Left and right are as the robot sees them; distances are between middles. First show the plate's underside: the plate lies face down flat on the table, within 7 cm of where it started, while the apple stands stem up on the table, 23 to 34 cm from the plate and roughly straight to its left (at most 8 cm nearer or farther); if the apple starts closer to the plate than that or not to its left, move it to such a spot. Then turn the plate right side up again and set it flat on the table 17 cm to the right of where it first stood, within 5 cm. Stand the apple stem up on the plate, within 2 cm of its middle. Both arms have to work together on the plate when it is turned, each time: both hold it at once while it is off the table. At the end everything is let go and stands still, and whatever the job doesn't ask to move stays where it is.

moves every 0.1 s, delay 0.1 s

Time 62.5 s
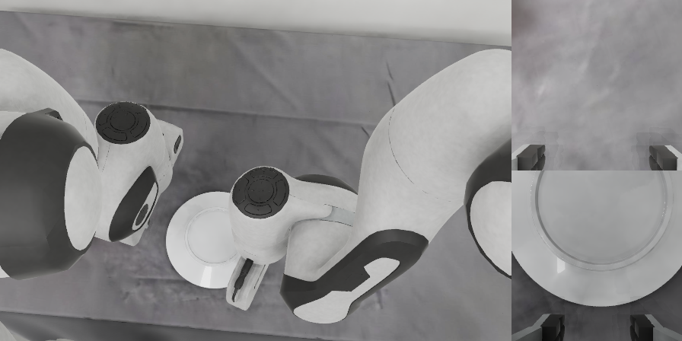C567 R500734306503600498542501591048e558590284 L453733333497600501534500594078e445586278

R498498499 L505499497502498500500
L505499497
L503499497
L502499499
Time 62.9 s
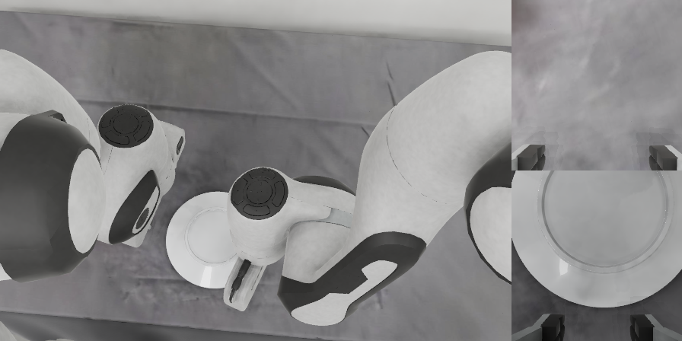C567 R500733306502600498542501591048e558589283 L454733332497600502532499595078e445586278

hold
hold
hold
hold
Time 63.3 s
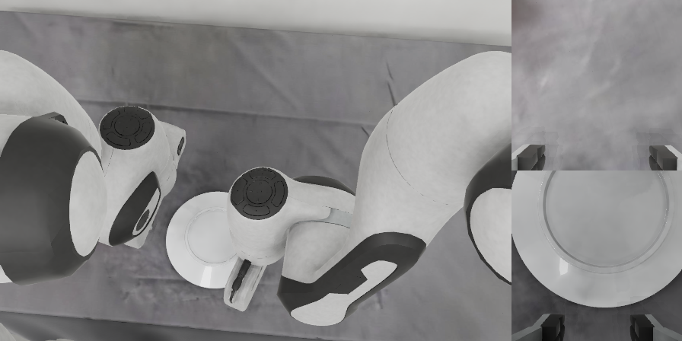C567 R500733306502600498542501591048e557589283 L454733332497600503532498595078e446585278

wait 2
R503502500 L502502501
R506503500 L505503502
R507506499 L506506502
R507507499 L507508502
R505507500 L505509503
